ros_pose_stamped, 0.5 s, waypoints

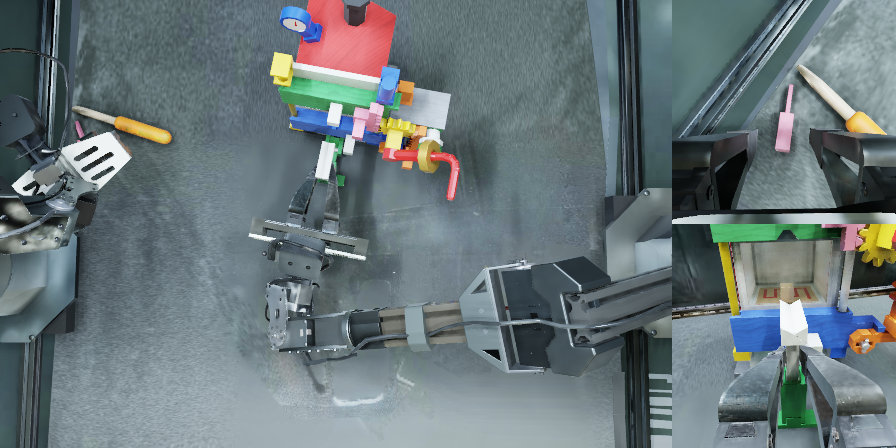R 123 19 83, 98 -21 0, -21 -98 0, 9. L 161 367 35, 54 32 -78, 51 -86 0, 39. Camera 2 -2 719, 8 1 -100, -1 -100 -1
right_pose: {position: {x: 0.1230, y: 0.0186, z: 0.0832}, orientation: {x: 0.704, y: -0.073, z: 0.703, w: 0.075}}
right_gripper: {position: 0.0092}
left_pose: {position: {x: 0.1611, y: 0.3671, z: 0.0353}, orientation: {x: -0.909, y: -0.247, z: -0.323, w: 0.089}}
left_gripper: {position: 0.0387}

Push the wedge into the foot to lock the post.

right_pose: {position: {x: 0.1228, y: 0.0186, z: 0.0832}, orientation: {x: 0.704, y: -0.073, z: 0.703, w: 0.074}}
right_gripper: {position: 0.0000}
left_pose: {position: {x: 0.1625, y: 0.3671, z: 0.0174}, orientation: {x: -0.909, y: -0.248, z: -0.322, w: 0.089}}
left_gripper: {position: 0.0395}
